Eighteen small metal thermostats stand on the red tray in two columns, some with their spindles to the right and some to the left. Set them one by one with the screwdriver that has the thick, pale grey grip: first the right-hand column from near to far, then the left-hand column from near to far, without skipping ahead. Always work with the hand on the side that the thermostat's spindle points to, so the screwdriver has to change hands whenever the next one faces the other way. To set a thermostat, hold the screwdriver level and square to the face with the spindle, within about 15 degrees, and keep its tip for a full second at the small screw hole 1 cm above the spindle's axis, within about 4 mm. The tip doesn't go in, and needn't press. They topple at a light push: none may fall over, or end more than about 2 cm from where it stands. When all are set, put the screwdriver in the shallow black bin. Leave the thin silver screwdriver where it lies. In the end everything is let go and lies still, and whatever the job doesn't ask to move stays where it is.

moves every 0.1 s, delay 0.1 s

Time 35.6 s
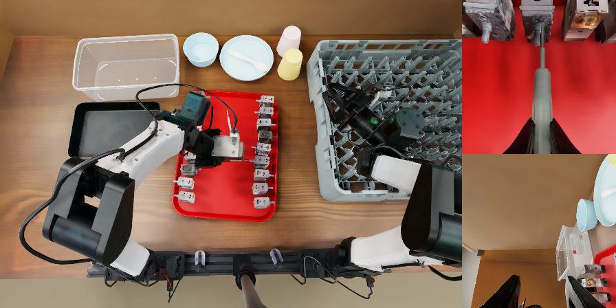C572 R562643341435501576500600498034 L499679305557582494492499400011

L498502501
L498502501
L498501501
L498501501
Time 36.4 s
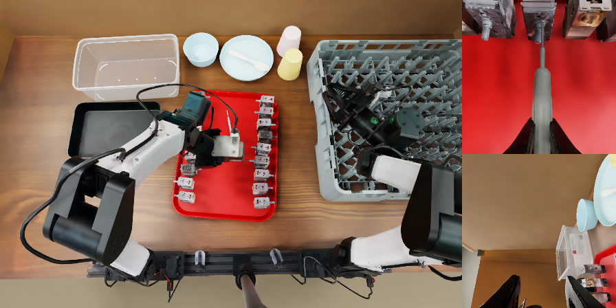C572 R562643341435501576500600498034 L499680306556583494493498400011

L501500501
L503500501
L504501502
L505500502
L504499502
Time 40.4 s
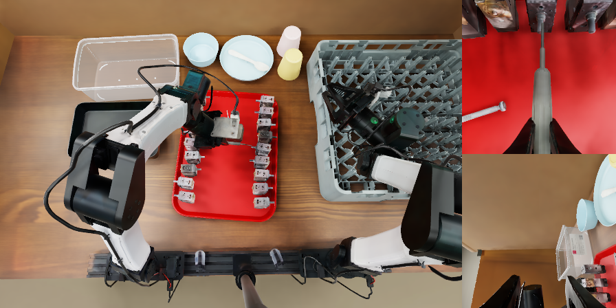C572 R562643341435501576500600498034 L498679318554584492486499401011

L509504498
L507503497
L505502497
L502502498
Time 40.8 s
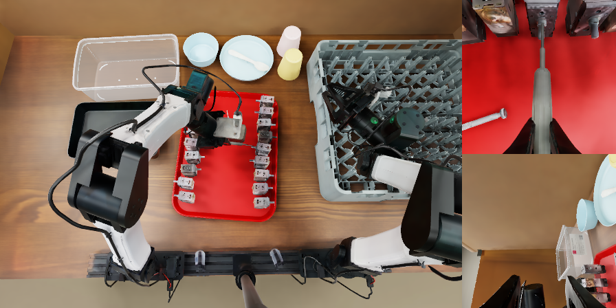C572 R562643341435501576500600498034 L500680318554584491484500401011

L502502498
L502502498
L502502498
L502501498
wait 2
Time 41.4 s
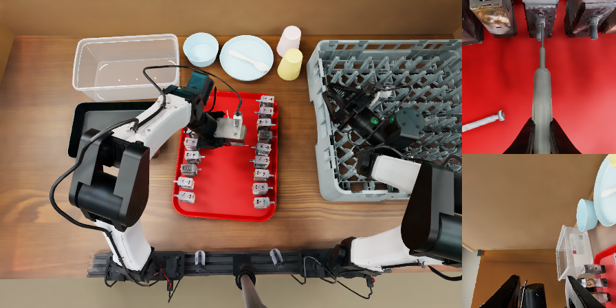C572 R562643341435501576500600498034 L500680318555583490484499401011

hold
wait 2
L501501500
L502501501
L503500501
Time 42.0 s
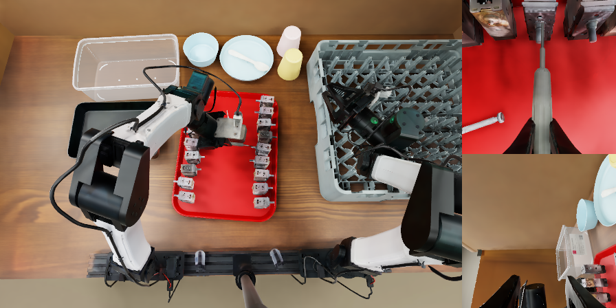C572 R562643341435501576500600498034 L501680317555583490484498401011

L504500501
L503498502
L502498503
L501498503
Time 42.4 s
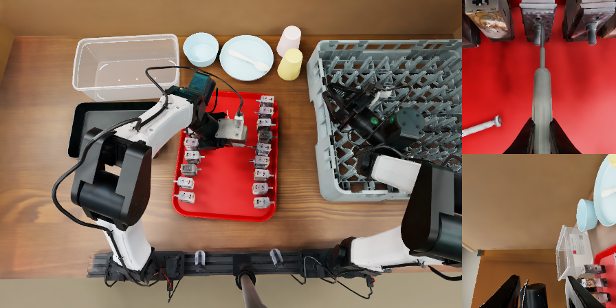C572 R562643341435501576500600498034 L501681317555583489484497401011

L501498503
L501498502
L501498502
hold
hold
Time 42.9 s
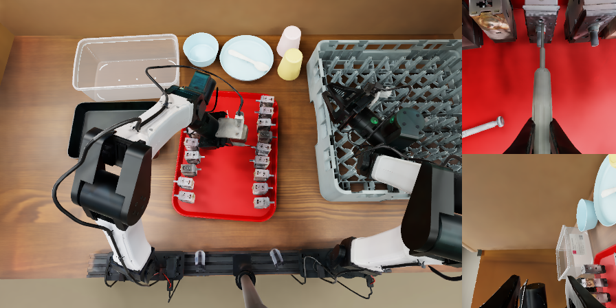C572 R562643341435501576500600498034 L502680318555583490484498401011

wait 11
L498497500
L496494501
L488482502500498500490
L479469504500496500490
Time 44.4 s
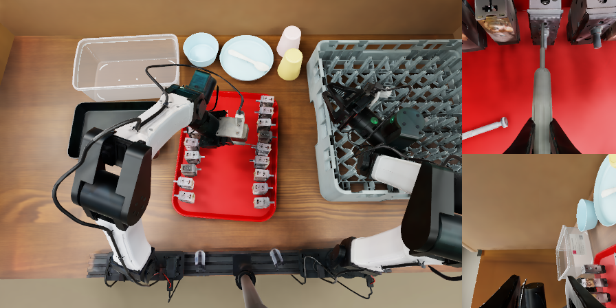C572 R562643341435501576500600498034 L502679318555583489484498401011

R498500499 L479463505498477495490
R496500498 L482457510499458490490
R485501493500497500500 L488458502491445483490
R474503489500495500500 L492466492480439477490
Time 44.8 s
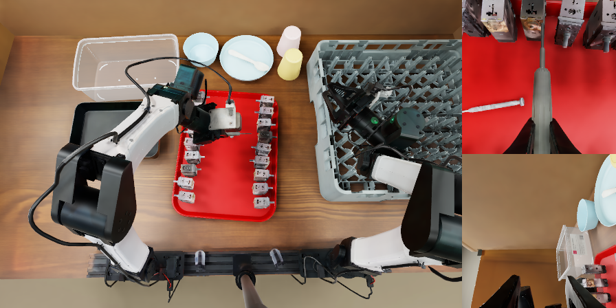C572 R561643341435501576500600499034 L498667322562578511514503401011

R458507480499489500500 L494476488470440469490
R447509475498485500500 L494481487465441462490
R440509471499481500500 L495482487462446455490
R437509468499478500500 L496482487459451450490
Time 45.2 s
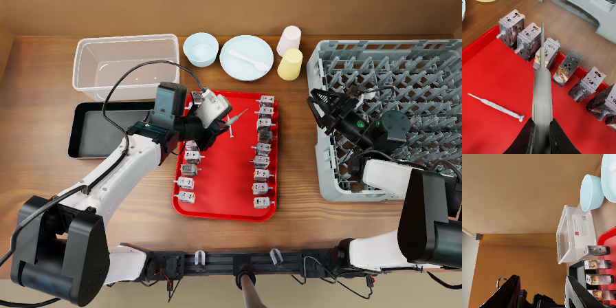C572 R546643335425501566500600499034 L499658322573555539560473425011

R436511466499477500500 L497484486456459446490
R436512464498476500500 L498487486454465443490
R439513466497478500500 L501490484454474442490
R444516469496481499500 L504492484454481442490
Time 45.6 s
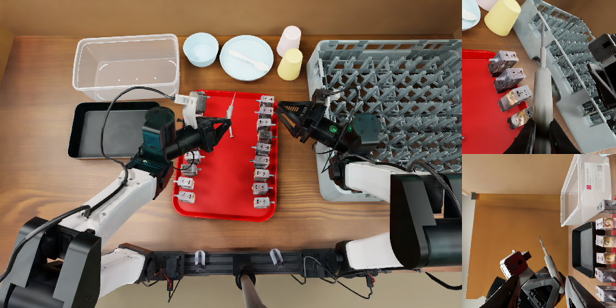C572 R525643325411499545500600502034 L500648321580521556548422460011

R456517476496486499500 L507500484457490450490
R466516482496490499500 L507511487459494460490
R479514489497495499500 L502514492468495474490
R487511493497497499500 L499512496478495484490
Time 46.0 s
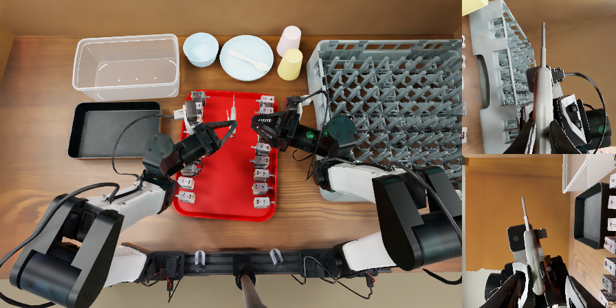C572 R513644317405500531500600501034 L506644316583500556507401490011

R493511498 L495510499486495492490
R495511500 L494510499491496496490
R496511500 L493509499494496499490
R497511500 L494510499496496500490
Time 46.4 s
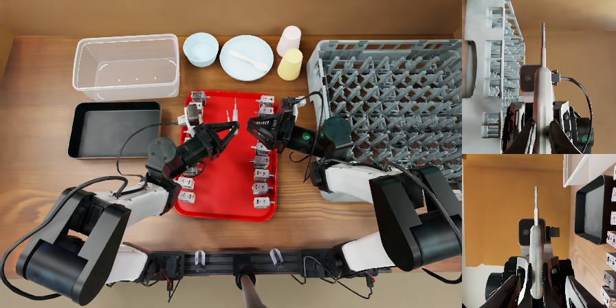C572 R512644317405500530500600501034 L506644316583499556499400499011

R497511500 L494509498497496501490
R496511500 L495507499498497501490
R497509500 L497503500
R499506500
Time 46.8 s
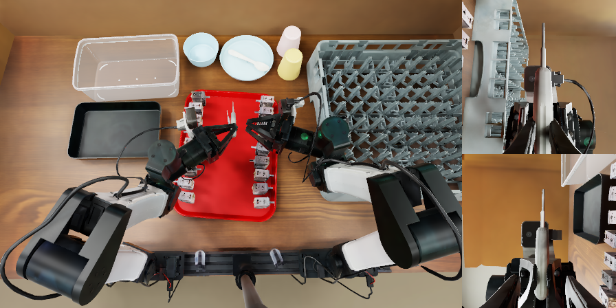C572 R511646317405501530501600499034 L505647316581501559500400502011

R500503500
R500502500
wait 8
R495500502
R491500505
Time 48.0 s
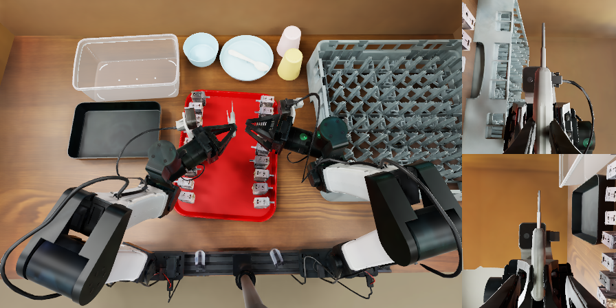C572 R511647317405502531501600498034 L504647316581502559500400503011

R484498511501500500500
R479493518
R479489521505501501500
R482488520505501501500
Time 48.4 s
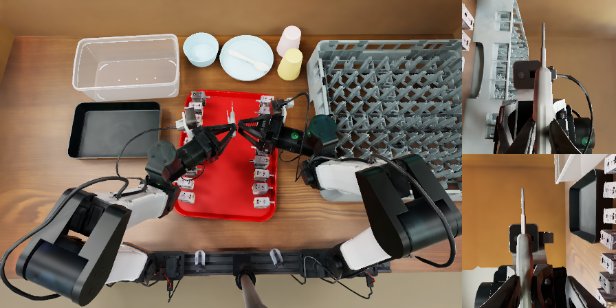C572 R505649319404503529502600497034 L504647316581501559500400502011

R488490515504501501500
R492490511503501501500
R496490508503501501489
R497491508503500501489
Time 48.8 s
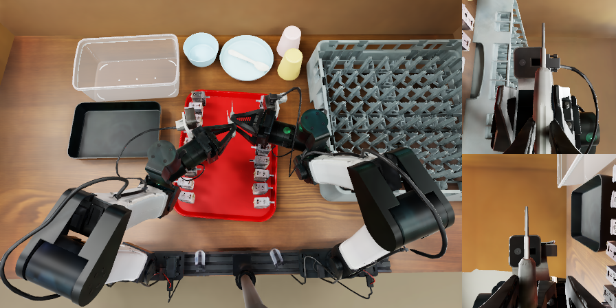C572 R502648321404502530502600498029 L504647316580502559500400502011

R498491507503500501494
R498492506
R498492506
R498492506
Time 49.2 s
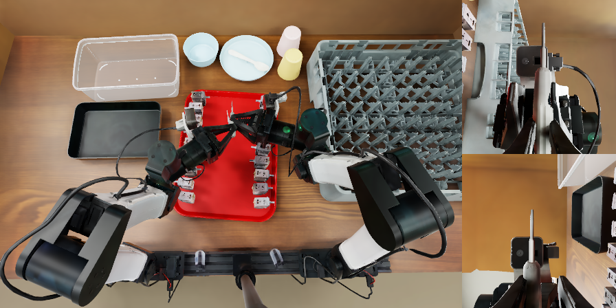C572 R502648322404502530502600499024 L504647316580502559500400503011

R499493505502500501476
R499496503501500500476
R500498501500500500490
R500498501500500500490
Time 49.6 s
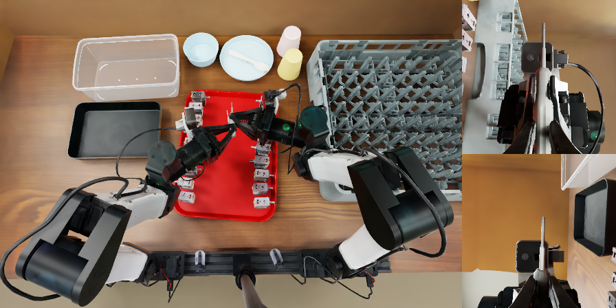C572 R501647323404501529501600500010 L504647316580502560500400503011

R500498501501501500490
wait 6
L500499500500500499525
L500499500500500499525
L500500500500500500518
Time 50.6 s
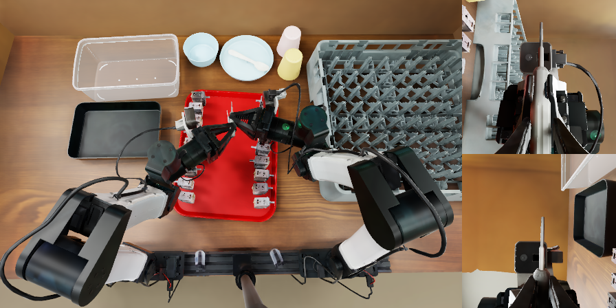C572 R501647323405501531502600501010 L504646316580500560500400501034

R500499498 L500503500
R500499497 L500502500
R500499497 L500502500
R500499497 L500502500
R500499497 L500502500
R503499496 L497502498
R507499496 L495502496
R520500492502501497490 L482501487499499500500
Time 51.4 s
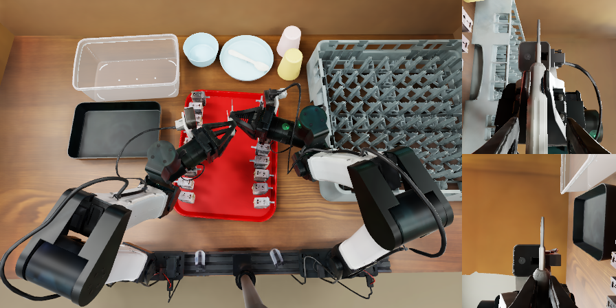C572 R501646324405501531502600501010 L504646315580501560500400501034

R531501488505502493490 L468501480499498500500
R541505487514506483490 L451497493500490500500
R543508488524507474490 L444495508500485500500
R541509490533504465490 L443494523500481500500
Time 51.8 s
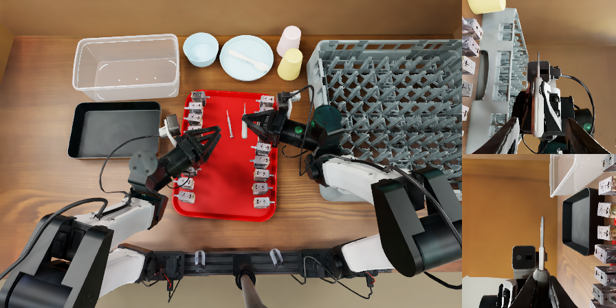C572 R512647320408514536516599502010 L490645314573501568500400501034

R540510496539501459490 L445495529500480500500
R538510502542495454490 L455495527500484500500
R537504510543489452490 L461492527501486500500
R537501513543481451490 L474491522501491500500
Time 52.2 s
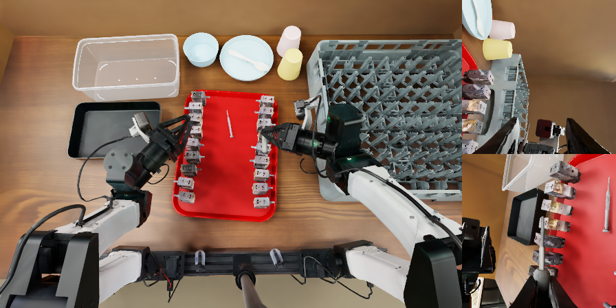C572 R524653315419544538555580525010 L474644321560501580500400502034

R537503513540475450490 L483495517500494500500
R537507512535468451490 L490498511500497500500
R537511512530463451490 L493498509
R537519512524457454490 L495498507
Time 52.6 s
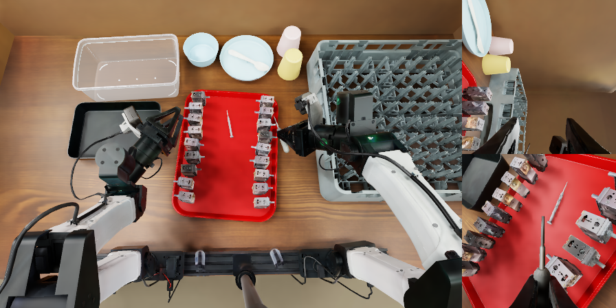C572 R535654315435569532570538560010 L471643324557501582499400502034

R538525510519452457490 L496497507
R538530509514448463490 L496498507
R537533508510446468490 L496498507
R526537507507451476490 L498498505
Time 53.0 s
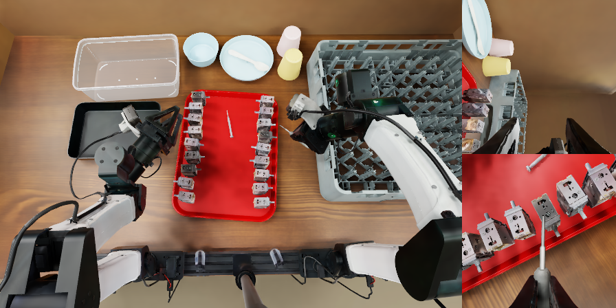C572 R545661315455589511540509591010 L470643325556501583499400502034

R516540506504457482490 L499498502
R506536503502472489490
R499532502500484494490
R495523500500491497490
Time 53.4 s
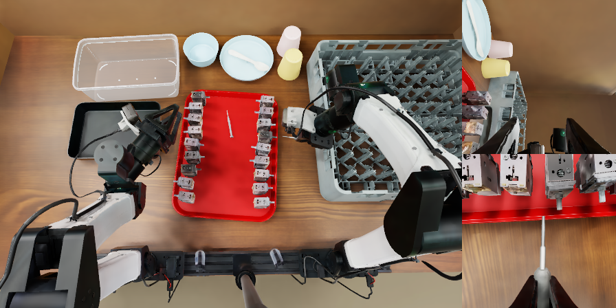C572 R548671318466594503509500600010 L470643325556501583499400502034

R496520496497496499490
R499518492495498499490
R500517492495499499490
R500517492495499499490
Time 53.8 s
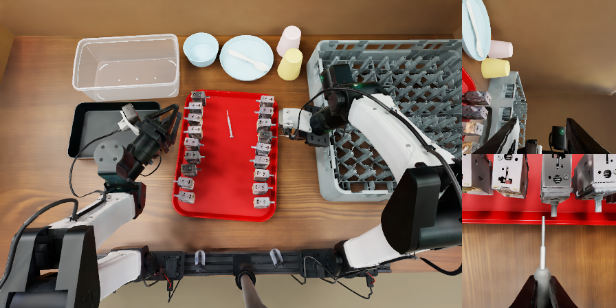C572 R547671319466594504506498600010 L470643325556501583499400501034

R500517492495499500490
R501516491494499500490
R501513493495500500490
R500506496
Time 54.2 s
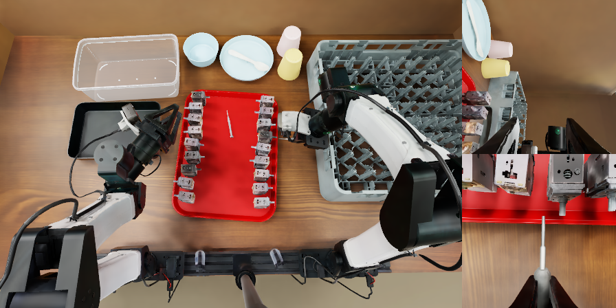C572 R547675318467594500505501600010 L470643325556501583499400501034

R500502498
hold
hold
R500501502
R501502503
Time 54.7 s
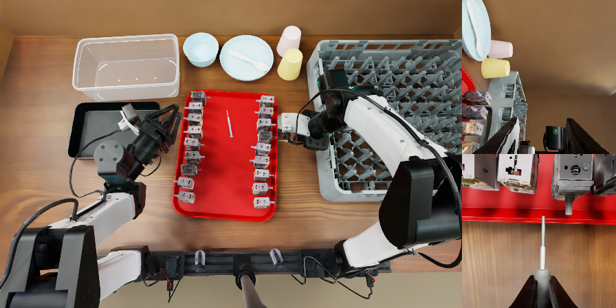C572 R547676317467594500505502600010 L470643325556501583499400501034

R501503507
R502502511
R501501514
R501498518504500500490
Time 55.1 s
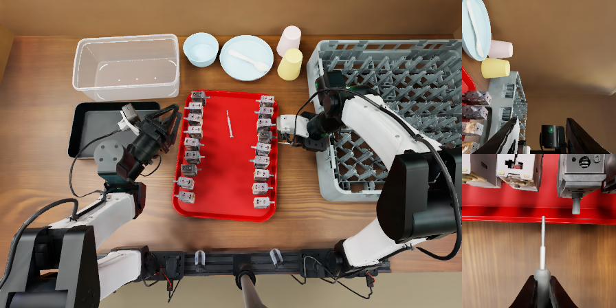C572 R547679316467594495505506600010 L470643325556501583499400502034

R498496519505500500490
R496496517505500500490
R494496514504500500490
R494496513503501500490
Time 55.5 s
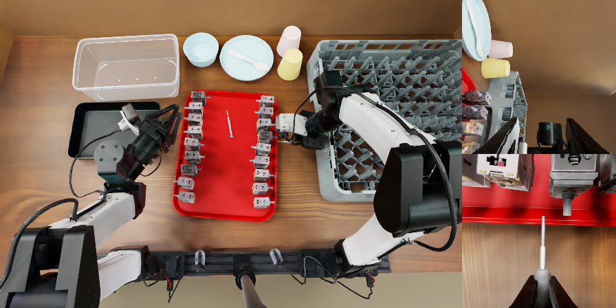C572 R547681319467594496504505600010 L470643325556501583499400502034

R493495512504501500490
R493494512504501500490
R495493511503501500490
R497493510
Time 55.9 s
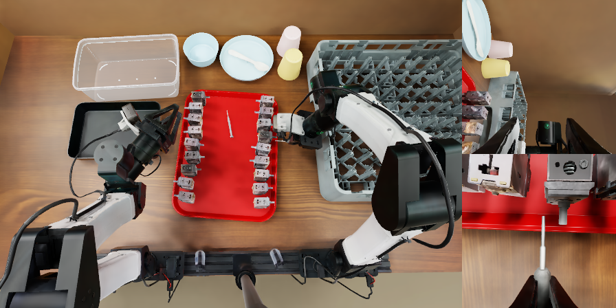C572 R545681319467594497504505600010 L470643325556501583499400502034

R498493510503501500490
R498492510503501500490
R498492510503501500490
R498494508
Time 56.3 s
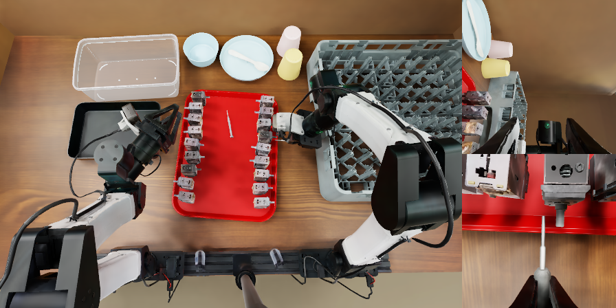C572 R545680321467594498504503600010 L470643325556501583499400502034

R499497504
hold
hold
hold
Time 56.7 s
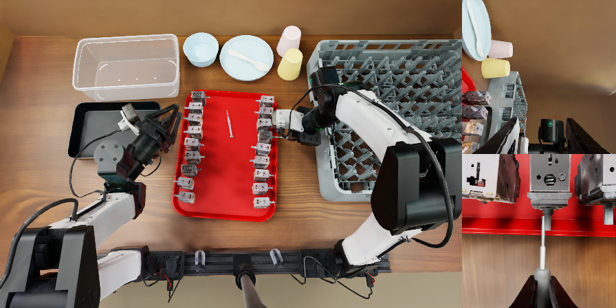C572 R545680322467594499505502600010 L470643325556501583499400502035

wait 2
R499500501
R497500502
R497500502
R497500501501500500490
hold
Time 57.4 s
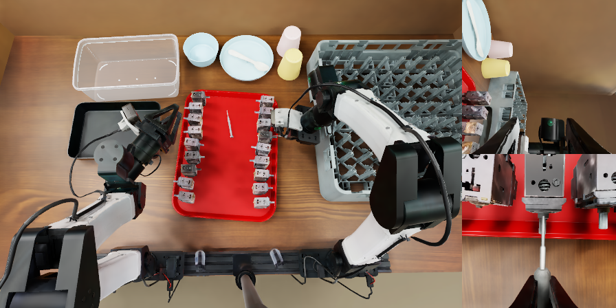C572 R544680322467594500505502600010 L470643325556501583499400502035

hold
hold
hold
hold
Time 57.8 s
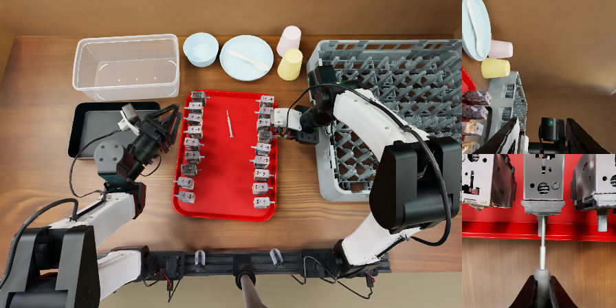C572 R544679323467594500505501600010 L470643325556501583499400502035

hold
hold
R500501498
R500501498
R500501497
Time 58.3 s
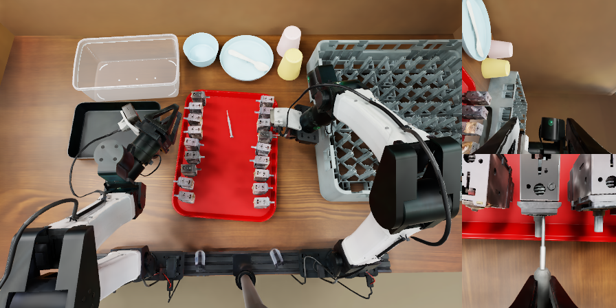C572 R544679323467594501505501600010 L470643325556501583499400502035

R500501497
R500500498
hold
hold
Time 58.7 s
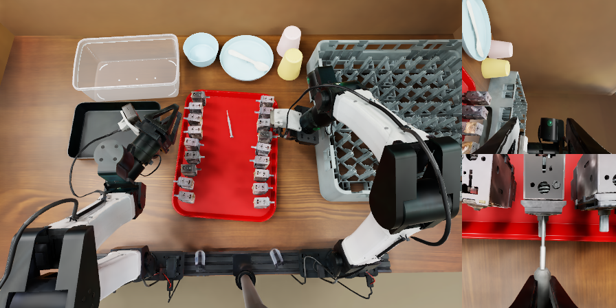C572 R544680322467595500505502600010 L470643325556501583499400502035

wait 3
R503498501
R505497501
R509495503
R513493504
R514492511501498500490
R513490517501497500490
R508491525502496501490
R506498526501496500490
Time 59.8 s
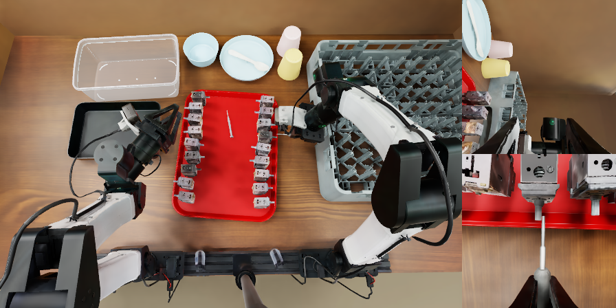C572 R547676325467595501504500600010 L470643325556501583499400502035

R503506522499496500490
R500507520499496500490
R497507517499497500490
R494508512
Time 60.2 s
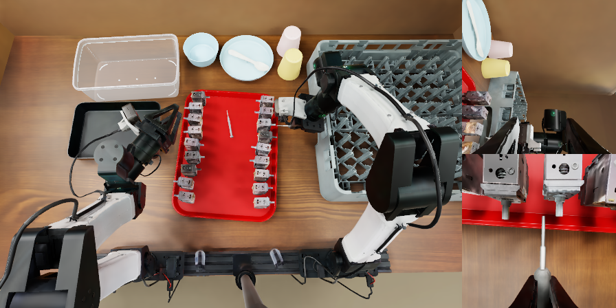C572 R547677331467595500501500600010 L470643325556501583499400502035

R493509508
R492509506
R494507506
R497506507
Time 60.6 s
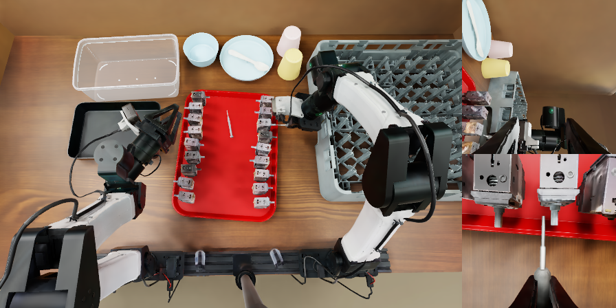C572 R545678331468595498499502600010 L470643325556501583499400502035

R499505507
R499505507
R499505507
R499505507
R500504504
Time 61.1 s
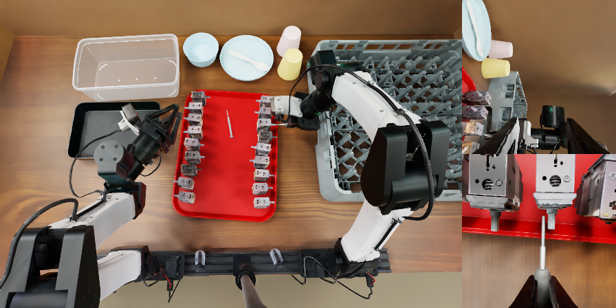C572 R544679332468595498500502600010 L470643325556501583499400502035

R500502502
hold
hold
hold
